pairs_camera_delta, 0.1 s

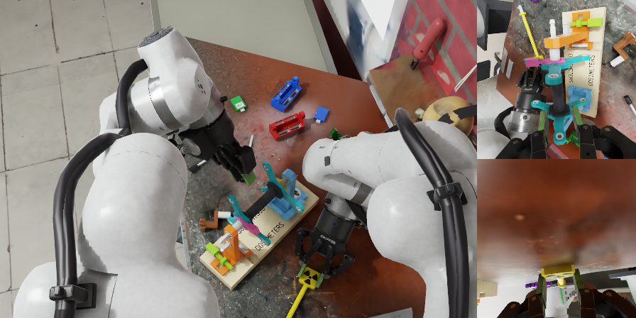R 159 261 1230, -37 89 26, 86 44 -26, 39. L 11 35 1121, 44 70 57, -65 -19 74, 35. Camera 1208, 0 -51 -86

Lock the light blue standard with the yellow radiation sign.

R: position x=+8 y=-18 z=-24 rotation rx=+2.3 ry=-1.1 rz=-1.0 grip=-39 | L: position x=+0 y=+0 z=+0 grip=+1
